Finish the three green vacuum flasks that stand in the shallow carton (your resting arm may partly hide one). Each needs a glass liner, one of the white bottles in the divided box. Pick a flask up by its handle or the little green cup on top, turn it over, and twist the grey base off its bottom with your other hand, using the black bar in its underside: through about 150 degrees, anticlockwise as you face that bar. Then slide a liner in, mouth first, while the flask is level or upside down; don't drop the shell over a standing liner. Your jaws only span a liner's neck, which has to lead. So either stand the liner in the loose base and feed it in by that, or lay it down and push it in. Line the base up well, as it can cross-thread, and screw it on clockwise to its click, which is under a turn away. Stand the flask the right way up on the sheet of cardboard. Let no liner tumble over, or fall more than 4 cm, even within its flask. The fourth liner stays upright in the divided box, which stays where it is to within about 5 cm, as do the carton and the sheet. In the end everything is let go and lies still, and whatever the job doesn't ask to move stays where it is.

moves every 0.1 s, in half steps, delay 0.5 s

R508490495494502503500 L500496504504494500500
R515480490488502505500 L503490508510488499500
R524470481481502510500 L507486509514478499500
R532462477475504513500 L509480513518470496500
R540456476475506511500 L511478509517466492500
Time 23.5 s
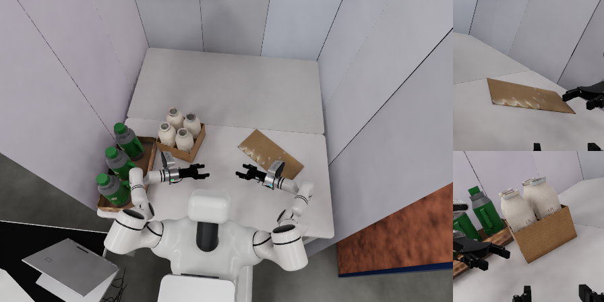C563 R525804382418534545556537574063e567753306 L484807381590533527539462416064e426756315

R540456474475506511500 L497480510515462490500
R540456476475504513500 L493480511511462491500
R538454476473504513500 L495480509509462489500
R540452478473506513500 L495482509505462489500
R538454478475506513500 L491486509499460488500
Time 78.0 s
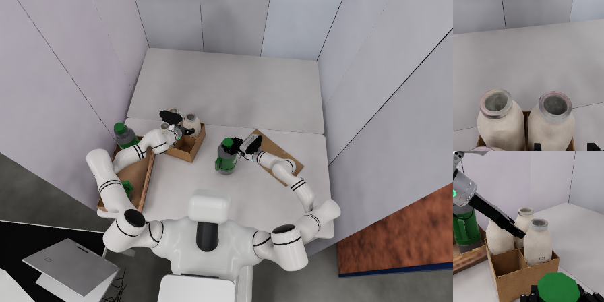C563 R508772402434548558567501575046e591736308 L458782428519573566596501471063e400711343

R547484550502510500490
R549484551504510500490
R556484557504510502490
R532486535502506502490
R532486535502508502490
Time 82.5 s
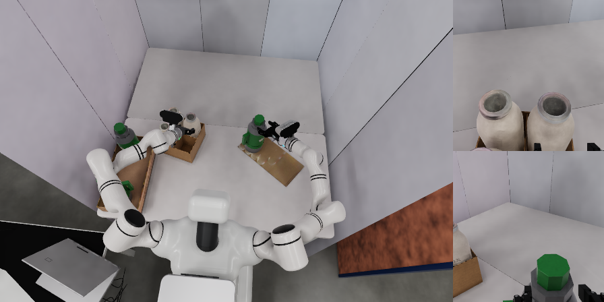C563 R553769424453547574585501553062e594733309 L459782428519573566596500471063e400711343

L502502516
L505506532
L515508547
L522508556
L524506556
L525504550
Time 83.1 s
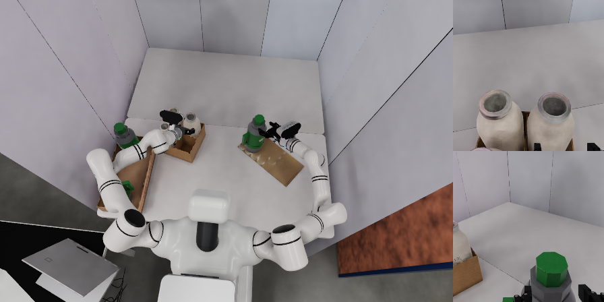C563 R554769423453547574585501553062e594733308 L459782429519573566596501472063e401711343

L520502536
L517500526
L509500513500500498460
L506500503500500498460
L504500500500500498460
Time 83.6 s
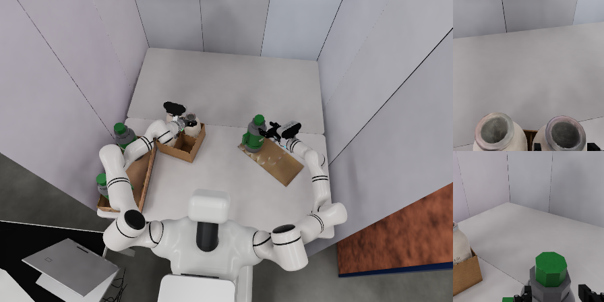C563 R554769423453547574585501553062e594732308 L461784441519573566596501472063e410712348

L504500500500500498460
L502500500500500498460
hold
hold
L502488500
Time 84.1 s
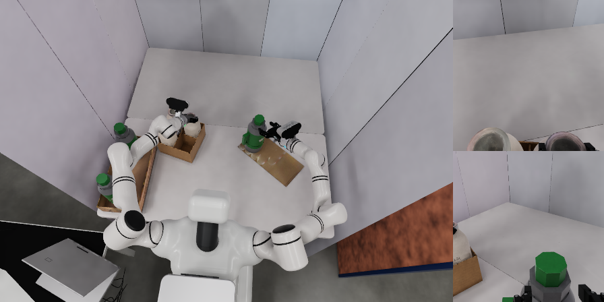C563 R554769423453547574585501553062e594732308 L463784446519573566596501472052e415712350

L502476500
L498448502
L497424506
L497404510
L497398508
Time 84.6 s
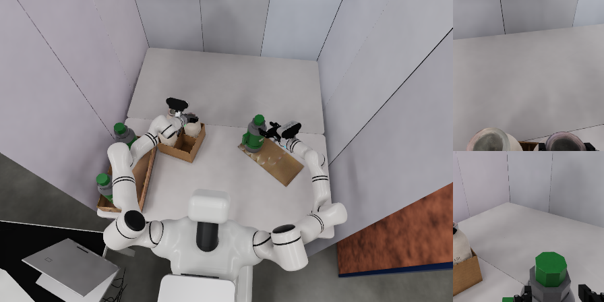C563 R554769423453547574585501553062e594732308 L463784446520573565596500472052e415711350

L497394506
L497396506
L497416506
L497434506
L494464505e504494502
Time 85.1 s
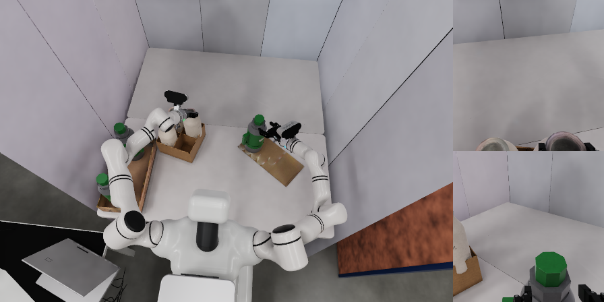C563 R554769423453547574585501553062e594732308 L464773445520574564596499472052e413705350

L494482505e502504502
L494500503
L494504499
L496498502
L496496502
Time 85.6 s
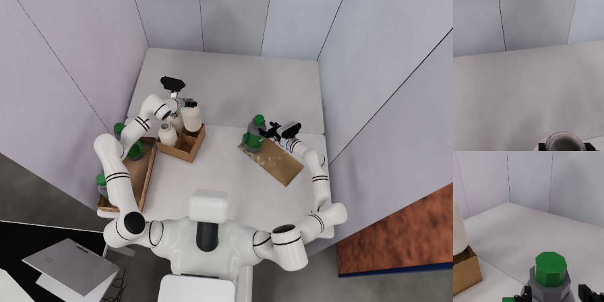C563 R554769423453547574585501553062e594732308 L464751446520573565596499471052e413695351

L496498502
hold
hold
hold
hold
L514494480498494498490
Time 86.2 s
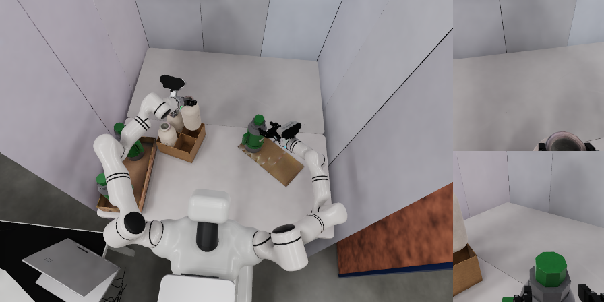C563 R554769423453547574585501553062e594732308 L464750446520573565596499472052e413695351

L528492463493488495490
L543490449491486495490
L543492445491484495490
L546492441491484495490
L534496460496490496490
L534502458496492496490
L535508448491484495490
L548512437489484493490
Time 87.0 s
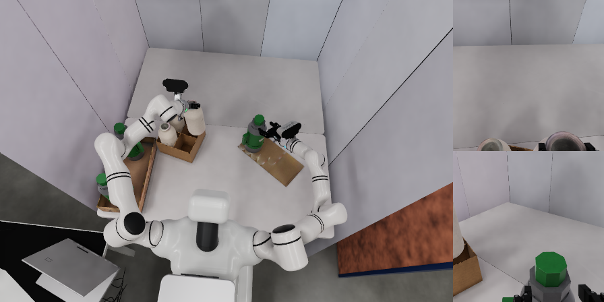C563 R554769423453547574585501553062e594732308 L469749438516576563598494483052e415693351

L536506458494490497490
L530512459494490497490
L533520448491482495490
L544526437489484495490e547518507
L532516459494490497490e535516505
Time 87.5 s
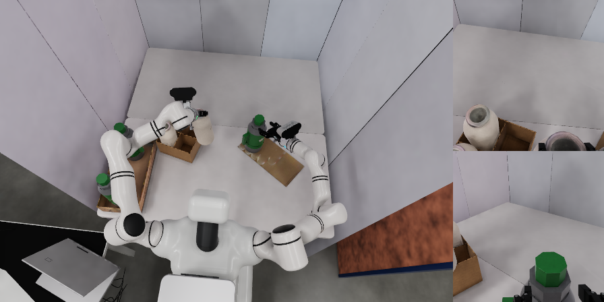C563 R554769423453547574585501553062e594732308 L477749425511579560599487498052e421691353

L530520459494490497490
L533524450492482497490
L544530437489484495490
L532520457494490497490
L528520457492490499490
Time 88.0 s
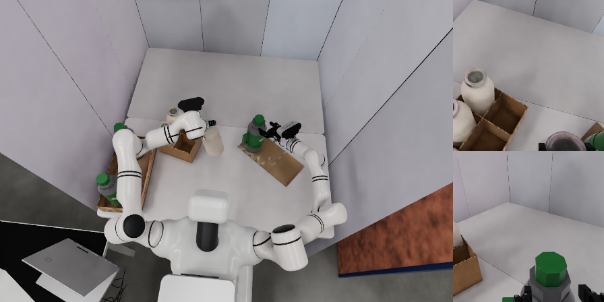C563 R554769423453547574585501553062e594732308 L486753413507583556598482513052e430692354

L533524448490484497490
L544528437489482495490
L532520455492490497490
L530518455492490497490
L531522449491482495490
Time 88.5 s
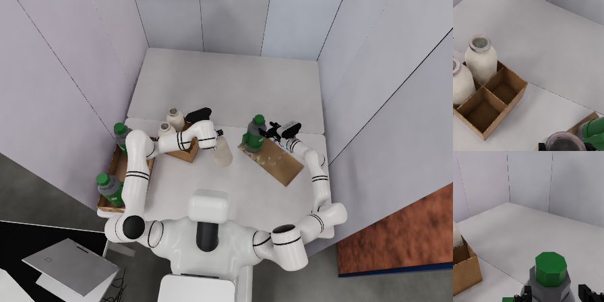C563 R554769423453547574585501553062e594732308 L493758403504586551594479528052e439694354

L542526437489484495490
L528520455492490497490
L526522455492488497490e531524489
L527528447491482495490e537530486
L534536434489482493490
